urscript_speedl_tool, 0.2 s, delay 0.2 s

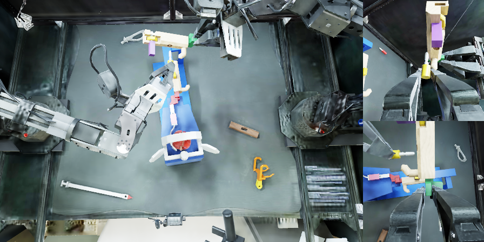R 40 482 322, -66 75 8, -3 -13 99, 8. L -25 502 260, 39 14 91, 41 -91 -3, 12. Camera 812, 1 97 25, 100 -1 0

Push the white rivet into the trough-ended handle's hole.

speedl(in_tool([0.001, 0.000, 0.001, 0.00, 0.00, 0.00]), a=5) # right
rq_move(255) # right
speedl(in_tool([0.000, -0.006, -0.001, 0.00, 0.00, 0.00]), a=5) # left
rq_move(255) # left
